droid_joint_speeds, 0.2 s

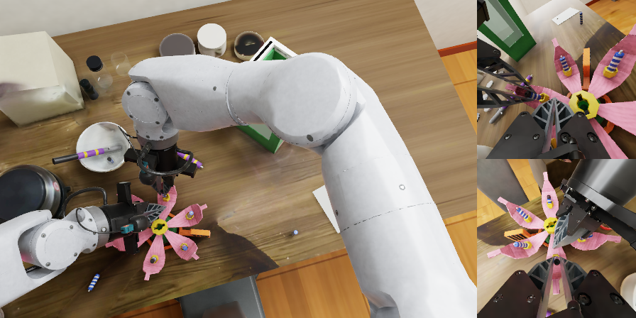R joints -7 -88 -40 -58 39 -21 63, 331 46 74, -45 20 -87, 51 86 -7, 8. L joints 23 -34 32 -103 -20 -4 -8, 304 62 42, 17 -69 -70, -92 13 -36, 0. Camera 142 -34 870, 26 -11 -96, -27 -96 4

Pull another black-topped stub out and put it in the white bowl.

[0.05, 0.02, 0.02, -0.02, 0.02, 0.00, 0.04, 1.00, -0.01, 0.01, 0.00, -0.03, 0.00, 0.03, -0.03, 1.00]
